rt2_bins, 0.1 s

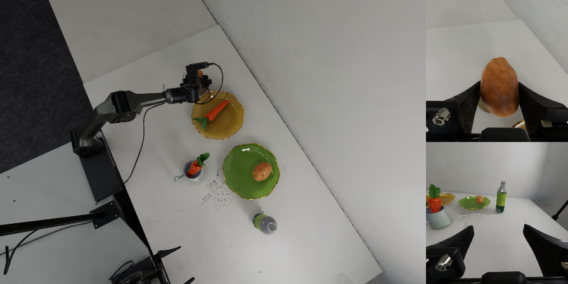R 181 -299 165, 97 -2 -24, 0 -99 11, 100. L 564 367 67, 36 60 -71, 91 -39 13, 63. Camera 370 -158 955, 12 23 -96, 88 -47 0

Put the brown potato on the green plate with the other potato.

0 128 128 128 128 128 128 0 128 128 128 128 128 128 199
